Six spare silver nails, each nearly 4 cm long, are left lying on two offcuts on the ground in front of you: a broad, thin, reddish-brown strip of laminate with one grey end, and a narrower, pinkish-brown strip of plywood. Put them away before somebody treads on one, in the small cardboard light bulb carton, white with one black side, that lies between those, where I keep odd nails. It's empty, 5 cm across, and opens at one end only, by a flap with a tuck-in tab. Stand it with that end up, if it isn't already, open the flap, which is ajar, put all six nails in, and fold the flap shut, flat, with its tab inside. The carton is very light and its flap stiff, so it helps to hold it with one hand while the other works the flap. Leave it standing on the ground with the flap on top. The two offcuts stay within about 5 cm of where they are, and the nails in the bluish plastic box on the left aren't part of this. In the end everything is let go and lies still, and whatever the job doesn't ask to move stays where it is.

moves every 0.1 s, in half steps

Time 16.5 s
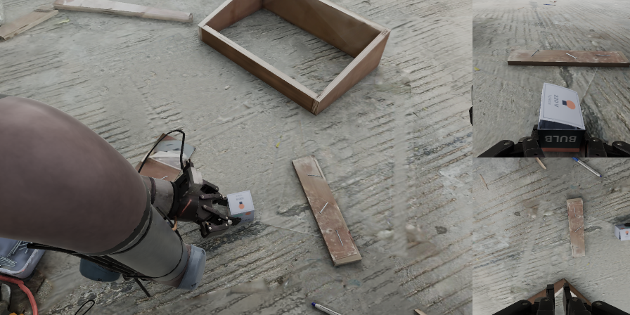C551 R581585338496587549400499494012 L502686360576561520525500403045

R490528535493512521500
R484542548491516529500
R477556562486522537500
R467570575483526544500
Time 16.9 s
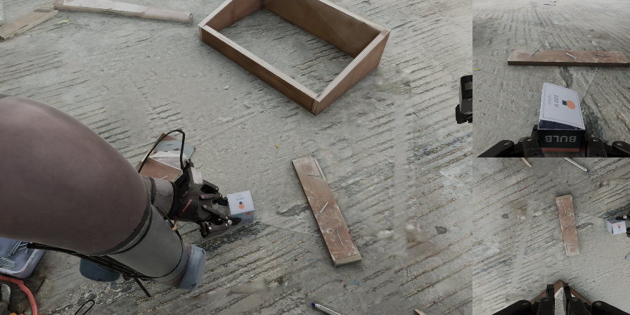C551 R579590343489588546401487501012 L502686360576561520525500403045

R458584584476530550500
R447598590471534555500
R434610595465538558500
R422624596459542560500
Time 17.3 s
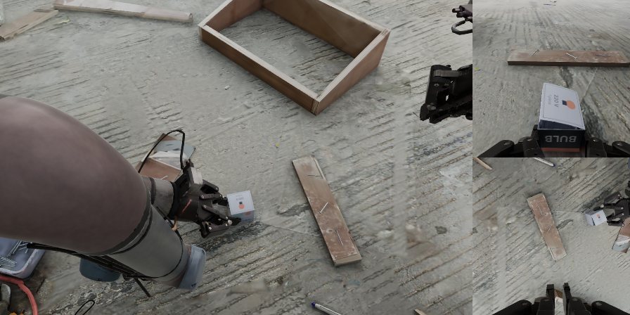C551 R573601354475589539407467517012 L502686360576561520525500403045

R410636594453546561500
R397648589445548560500
R386656581439548557500
R377664572433548555500
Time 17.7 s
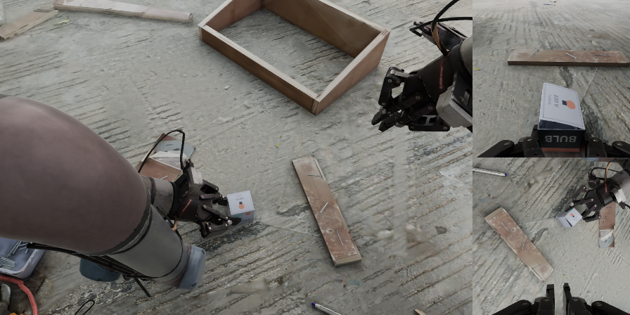C551 R562618365459587526424451542012 L502686360576561520525500403045

R368668561430548550500
R363670548426548546500
R359670536425548539500
R358668524423546535500
